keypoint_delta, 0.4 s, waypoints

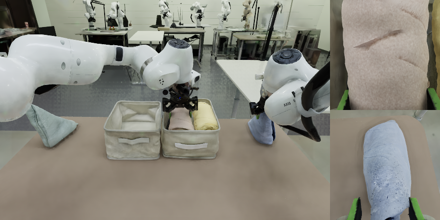R 423 416 707, 26 83 49, 96 -20 -17, 57. L 69 436 733, 7 94 33, 100 -6 -3, 81. Camera 556, 0 49 87, 100 -1 0

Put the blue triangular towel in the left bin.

R500500500555487490445511510 L484462489496501500505500500
